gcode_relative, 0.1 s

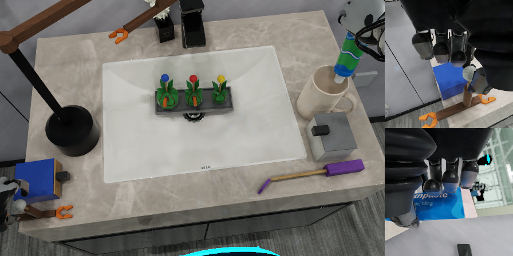R 461 -304 255, 53 -67 -51, -73 -67 12, 43, tips -12 -70 150, -13 -128 147, 6 -80 107, 19 -83 99, 33 -86 91. L 231 323 93, -2 -8 -100, 98 -21 0, 33, tips -7 70 147, -9 118 145, 7 78 106, 19 80 98, 33 85 91. Camera 76 30 669, 44 -4 -90, -8 -100 0

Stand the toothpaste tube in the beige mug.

T1 G91 G1 X-2.8 Y0.7 Z-19.7 A0.0 B0.0 C0.0 S23.7
T1 M100 (thumb) 0.3 -0.9 -0.1
T2 G91 G1 X0.0 Y0.0 Z0.0 A0.0 B0.0 C0.0 S36.4
